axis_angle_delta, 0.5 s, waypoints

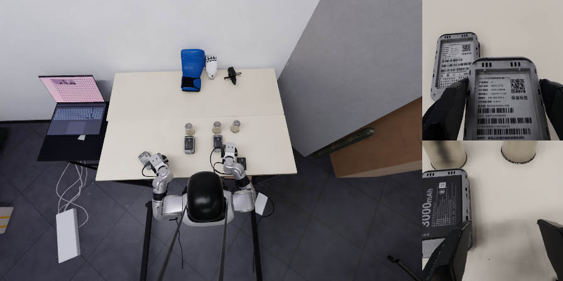R 305 -138 52, 79 -13 -61, -15 -99 2, 61. L 253 281 74, 68 45 -58, 55 -83 -1, 63. Camera 0 -15 1006, 35 -2 -94, -6 -100 0

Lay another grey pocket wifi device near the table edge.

right position: -7.4 -7.2 -0.6; rotation: 0.44 -0.64 -0.63 2.4; gripper: 6.0
left position: -1.9 -16.0 -1.6; rotation: -0.01 0.01 -1.00 18.4; gripper: 5.2
